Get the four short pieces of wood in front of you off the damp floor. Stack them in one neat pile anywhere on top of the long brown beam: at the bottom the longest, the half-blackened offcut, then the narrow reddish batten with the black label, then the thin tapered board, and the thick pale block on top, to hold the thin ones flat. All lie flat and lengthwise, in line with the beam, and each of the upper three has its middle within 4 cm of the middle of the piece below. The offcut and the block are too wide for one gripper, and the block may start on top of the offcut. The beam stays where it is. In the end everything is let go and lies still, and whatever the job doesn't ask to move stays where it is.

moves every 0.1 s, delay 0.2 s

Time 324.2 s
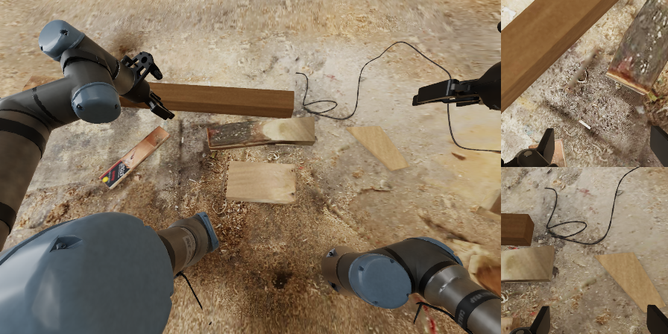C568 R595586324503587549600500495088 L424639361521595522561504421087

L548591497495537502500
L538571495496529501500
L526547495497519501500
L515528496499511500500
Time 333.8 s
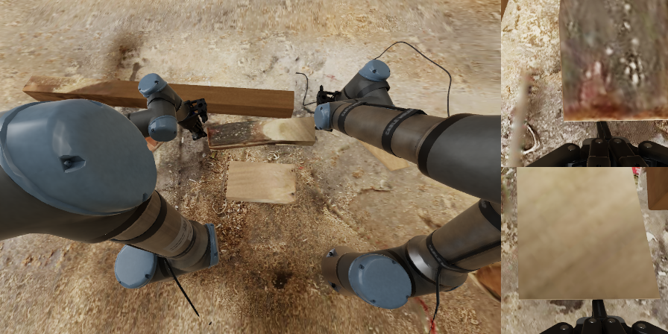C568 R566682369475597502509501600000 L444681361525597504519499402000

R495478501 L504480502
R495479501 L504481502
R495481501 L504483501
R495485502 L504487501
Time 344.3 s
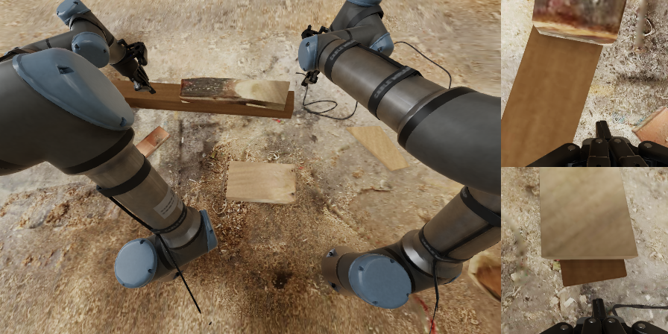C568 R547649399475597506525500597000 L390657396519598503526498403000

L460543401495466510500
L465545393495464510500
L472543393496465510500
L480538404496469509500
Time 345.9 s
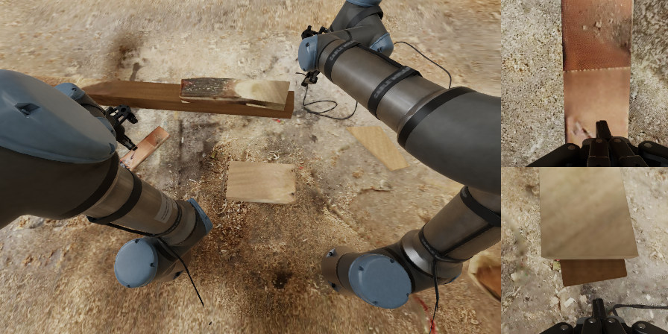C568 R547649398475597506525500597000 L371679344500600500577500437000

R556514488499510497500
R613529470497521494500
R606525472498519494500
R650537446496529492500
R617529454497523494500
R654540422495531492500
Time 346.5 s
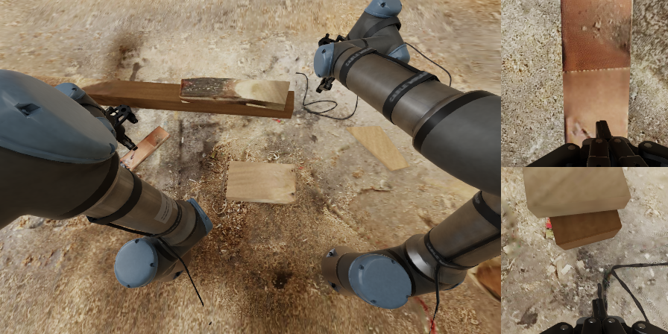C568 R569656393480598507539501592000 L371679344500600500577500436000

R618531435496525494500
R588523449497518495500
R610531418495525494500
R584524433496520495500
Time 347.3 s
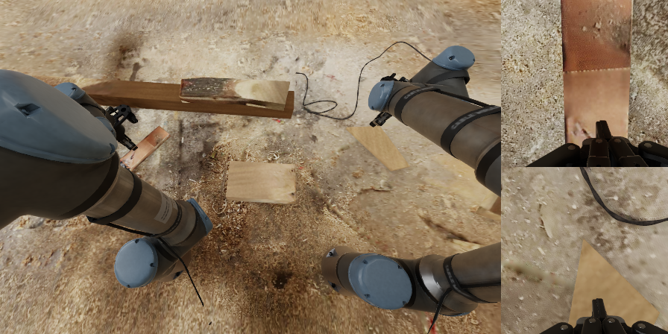C568 R621670361492600505571502571000 L371679344500600500577500436000

R567525403495522495500
R552521416496519496500
R537515437497514497500
R523509459498509498500
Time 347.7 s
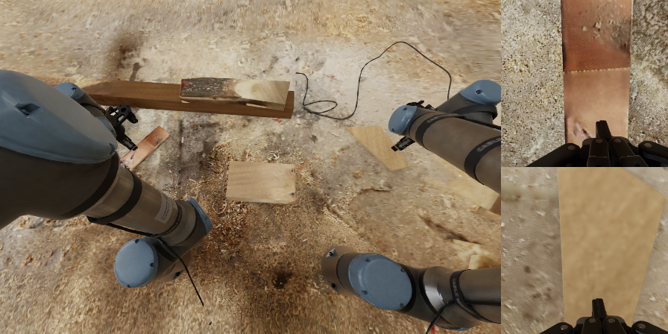C568 R641677338498600502583501555000 L371679344500600500577500436000

R512504478499505499500
R506501490
R503500496
R502499498
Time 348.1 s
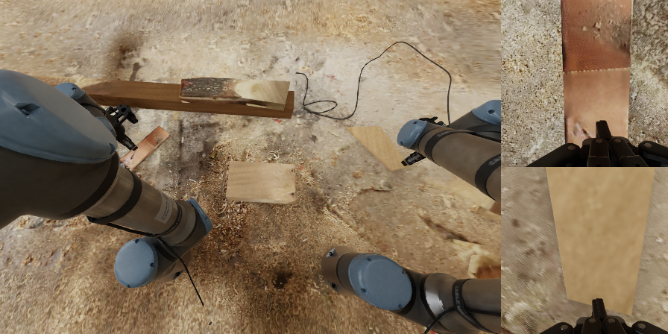C568 R648680326500600499588501547000 L371679344500600500577500436000

hold
hold
hold
hold
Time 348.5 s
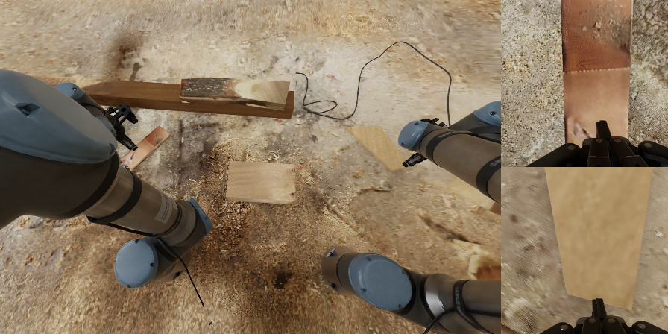C568 R648680325500600499589500546000 L371679344500600500577500436000

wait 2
R500501501500500500540 L499501499500500500540
R500502501500500500540 L499502499500500500540
R500508503500500500540 L496507496500500500540
R500513504500499500540 L495510494500500500540
R500515503500499500540 L494511493500500500540
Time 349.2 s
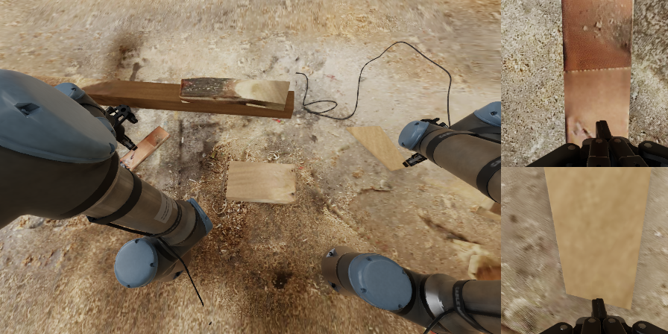C568 R648680325500600500589500546017 L371679344500600500577500436010

R500517503500499500540 L494512493500500500540
R500517503500499500540 L494512493500500500540
R500517503500499500540 L494513493500501500540
R500517503500499500532 L494512494500501500540
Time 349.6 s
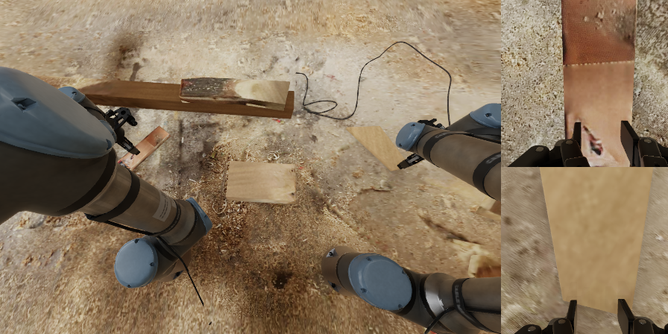C568 R648683326500600500588500547049 L370681343500600500577500437043

R499516503500499500516 L495512495500501500529
R499515503500500500508 L496512496500500500514
R498513502499500500507 L497511497500500500507
R498512502 L498510497
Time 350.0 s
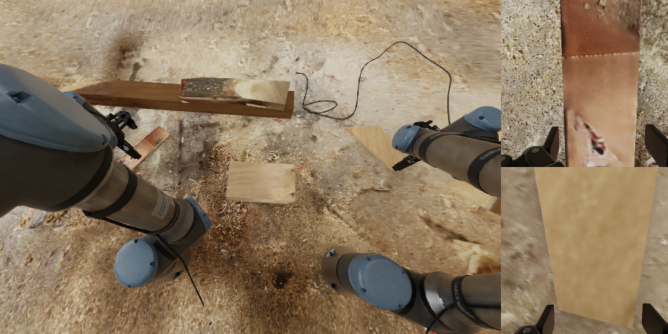C568 R648687327500600500588499548087 L368684341500600500577500436084

R498511502 L499510497
R498510502 L499509498
R499508502 L499507498
R498507502 L499507499
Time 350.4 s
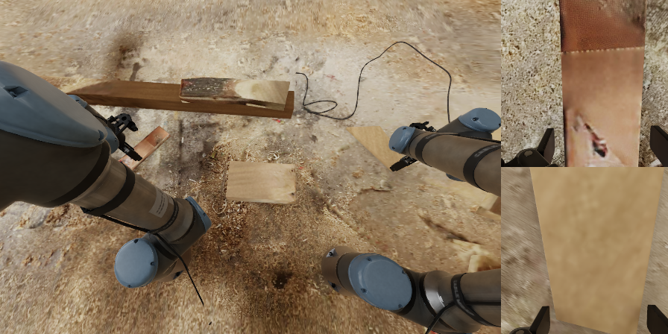C568 R648689328500600500588500548088 L368687341500600500577500436087

R498506503 L500506499
R498505503 L500506499
R498504503 L500505500
R498503504 L500505500
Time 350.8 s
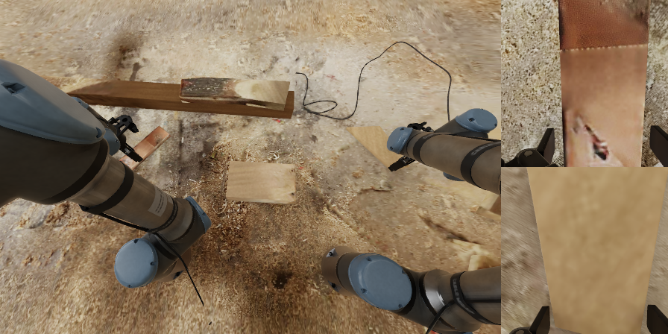C568 R648691328500600500588500548088 L367688341500600500577500436087

R498503504 L500505500
R498502504 L501505500
R498502504 L501505499
R498502504 L501504499
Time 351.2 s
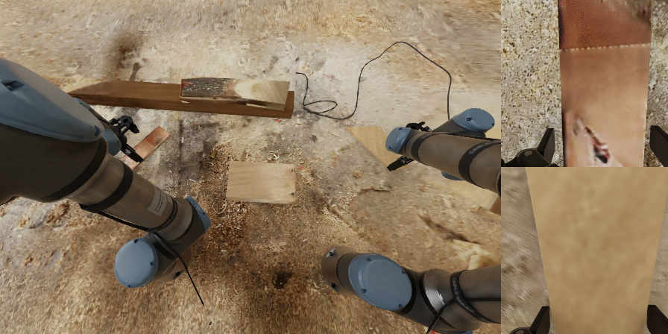C568 R647692329500600500588500548088 L367689341500600500577500436087

R498502504 L501504499
R498503504 L500504500
R498503504 L500504500
R498503503 L500504500
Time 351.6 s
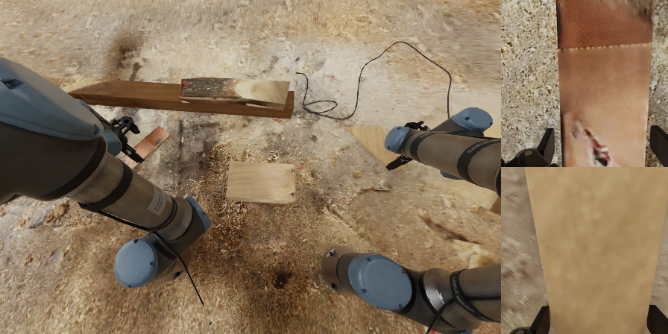C568 R647692330500600500588500548088 L367690341500600500577500436087

R498502503 L500505500
R499502503 L500504500
R499502502 L501503500
hold
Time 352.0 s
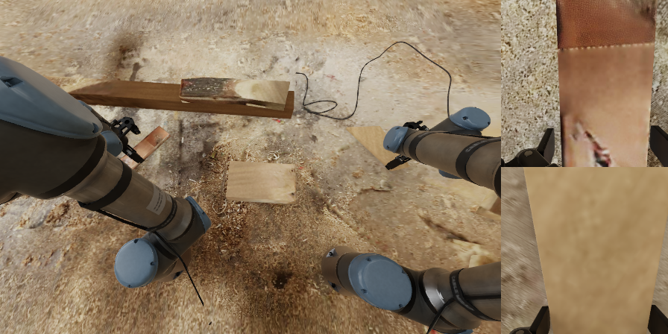C568 R646692331500600500588500548088 L367691341500600500577500436087

hold
hold
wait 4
R500499500500500500460 L500500500500500500460
R500499500500500500460 L499499500500500500460
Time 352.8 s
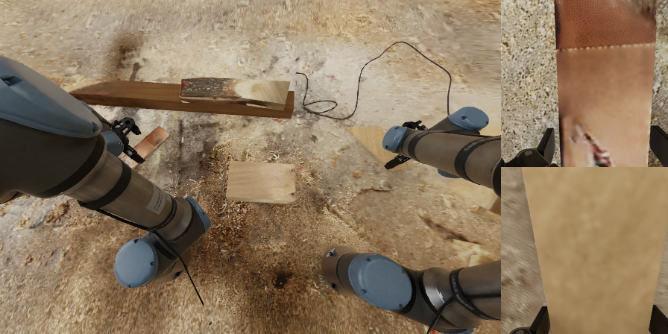C568 R646693331500600499588500547088 L367692341500600500577500436087

R500499500500500500460 L499499500500500500460
hold
R500496499500500500460 L499499500500500500460
R500495499501500500460 L499498500500500500460
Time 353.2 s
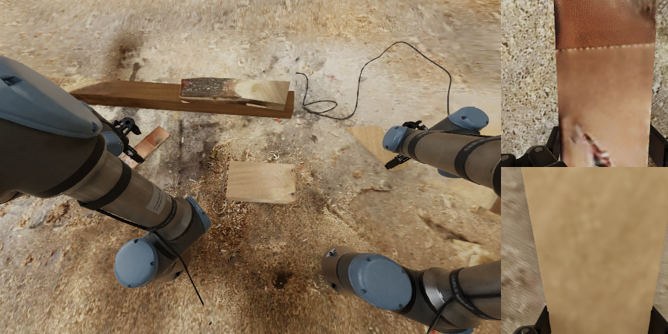C568 R646693331500600499588500547083 L368692341500600500577500436074

R500492499501500500460 L499495500500500500460
R500490500 L499492500500500500460
R500481499 L499481500
R500472499 L500472500
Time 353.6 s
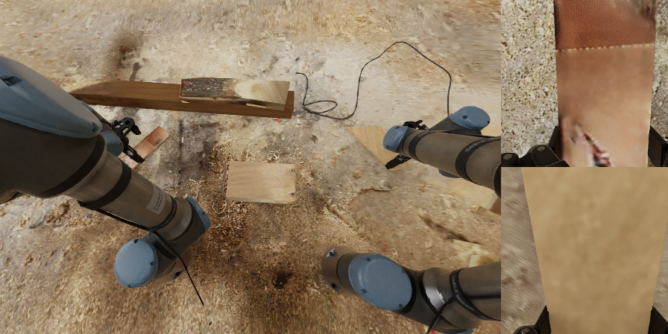C568 R646692331500600500588500547083 L368692340500600500577499436074

R492453502 L510456506
R485438505 L519442512
R476427508 L531434519
R469420510 L539429524
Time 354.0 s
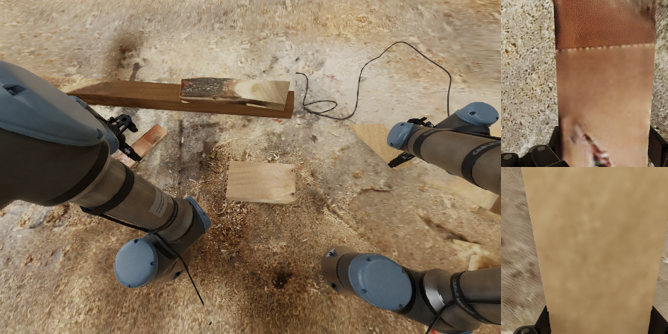C568 R645684331500600500588500547083 L368684341500600499577499436074

R464417511 L545428527
R471436509 L536444521
R470435509 L538444522
R472441508 L535449520
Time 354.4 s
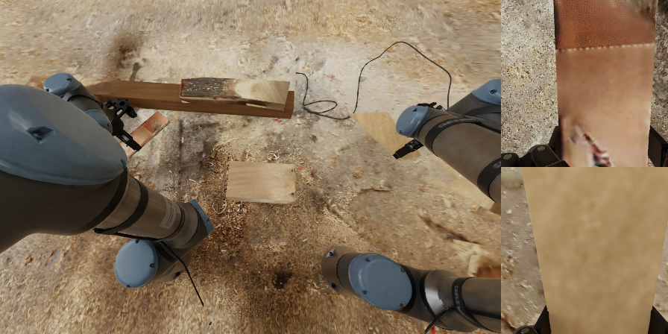C568 R639668333500600500588500547083 L376669346500600499577499436074

R472441508 L535450521
R476450507 L529457518
R480459506 L524465515
R486470504 L517475510
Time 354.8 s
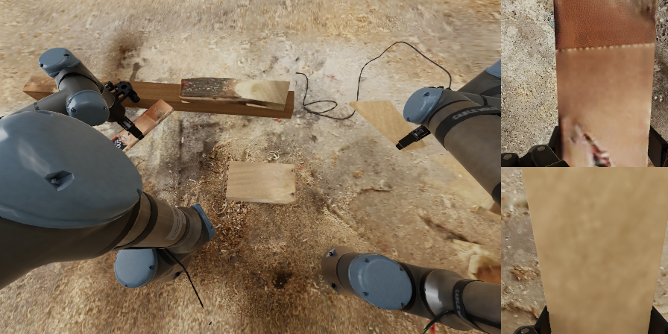C568 R632652336500600500588500547083 L385656351500600499577499436074

R490479503 L512482507
R494487502 L508489505
R496492501 L505493503
R498495500 L503496502
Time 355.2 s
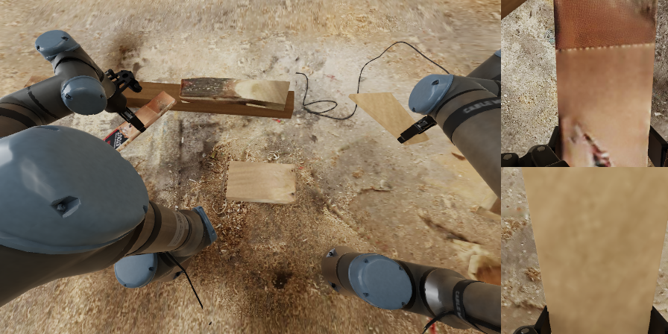C568 R628645337500600500588500547083 L389650354500600499577499436074

R499497500 L501498501
R499498500
hold
hold
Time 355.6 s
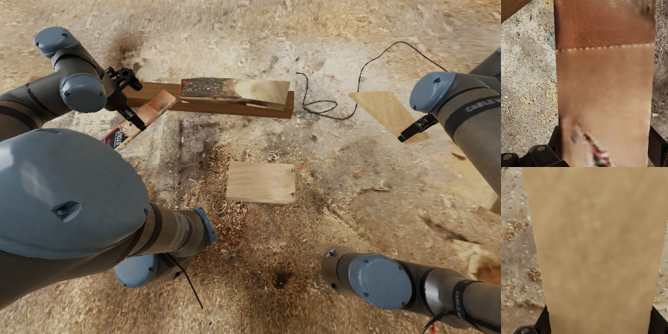C568 R628644337500600500588500547083 L390649354500600499577499436074

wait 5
L506499509500503500490
L521496531500512500490
L548494562500524500490
L583494594500538500490
L575495582500533500490
L609499597500542500490
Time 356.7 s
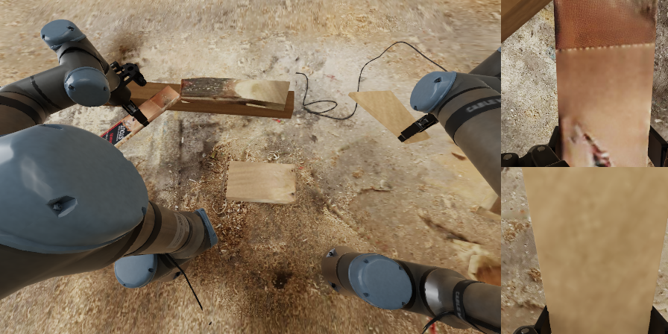C568 R628644337500600500588500547083 L396647364500600500569500427074

L586501571499532500490
L622506581499540500490
L597506559499530500490
L630512565499538500490
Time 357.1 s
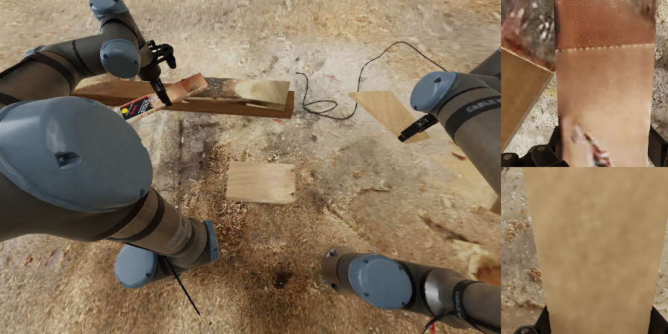C568 R628644337500600500588500547083 L416646383500600501546501411074

L602511546499529500490
L627515546499534500490
L597513531499525500490
L607515527499527500490
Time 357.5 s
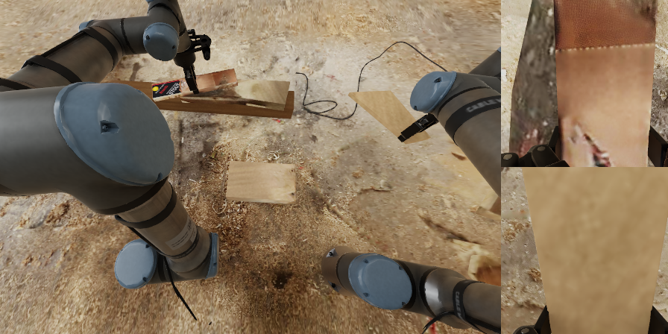C568 R628644337500600500588500547083 L443648398500600500519500402074

L592514519500522500490
L568512512500517500490
L545509507500511500490
L524506503499506500490
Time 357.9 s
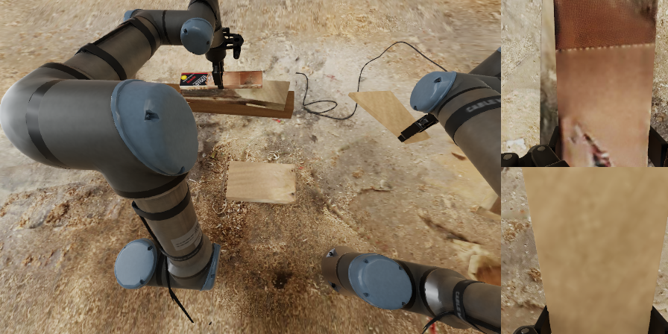C568 R628644337500600500588500547083 L470651406500600500495500400074

L512504501499503500490
L505503500
L502503499
L501502499
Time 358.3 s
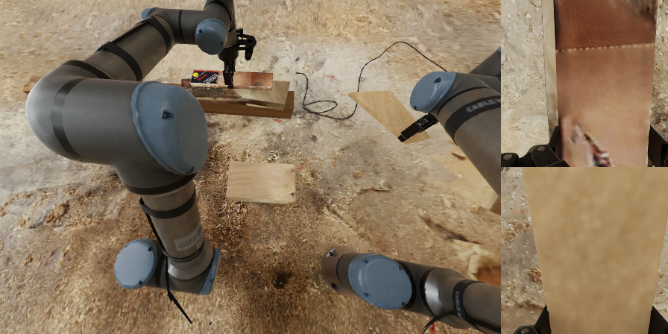C568 R628644337500600500588500547083 L476652407500600500490500400074

L500502499
hold
hold
hold
